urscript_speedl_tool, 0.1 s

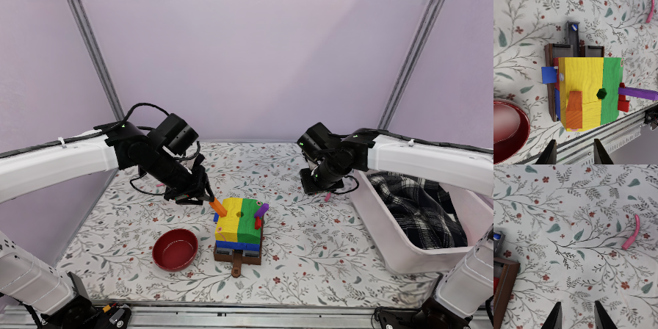R 184 489 476, -7 88 47, 98 -1 18, 30. L -109 450 400, 47 87 17, 88 -46 -9, 34. Camera 649, 0 64 77, 100 1 0

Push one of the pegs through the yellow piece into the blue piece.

speedl(in_tool([0.028, 0.067, 0.072, -0.35, -0.03, 0.61]), a=5) # right
rq_move(175) # right
speedl(in_tool([0.000, 0.000, 0.000, 0.00, 0.00, 0.00]), a=5) # left
rq_move(163) # left
